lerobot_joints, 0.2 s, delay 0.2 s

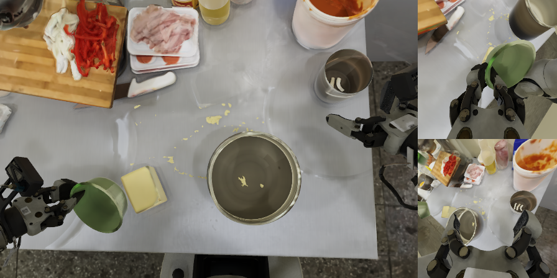R joints -59 -41 93 -127 -13 18 77, 437 -203 302, 64 55 -54, 46 -83 -30, 121. L joints 145 -38 -153 -128 -6 -37 -58, 272 328 197, 43 -61 -66, -65 -72 24, 5. Camera 299 5 855, 13 7 -99, 1 -100 -7
{"right_j1.pos": -58.6, "right_j2.pos": -41.5, "right_j3.pos": 92.8, "right_j4.pos": -127.3, "right_j5.pos": -13.0, "right_j6.pos": 17.7, "right_j7.pos": 77.3, "right_grip.pos": 100, "left_j1.pos": 145.3, "left_j2.pos": -38.4, "left_j3.pos": -152.6, "left_j4.pos": -128.3, "left_j5.pos": -5.6, "left_j6.pos": -37.0, "left_j7.pos": -58.4, "left_grip.pos": 4}

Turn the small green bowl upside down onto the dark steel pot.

{"right_j1.pos": -52.9, "right_j2.pos": -41.0, "right_j3.pos": 92.3, "right_j4.pos": -118.2, "right_j5.pos": 3.9, "right_j6.pos": 11.2, "right_j7.pos": 76.7, "right_grip.pos": 100, "left_j1.pos": 129.7, "left_j2.pos": -33.5, "left_j3.pos": -138.1, "left_j4.pos": -133.3, "left_j5.pos": 8.7, "left_j6.pos": -41.9, "left_j7.pos": -37.6, "left_grip.pos": 0}
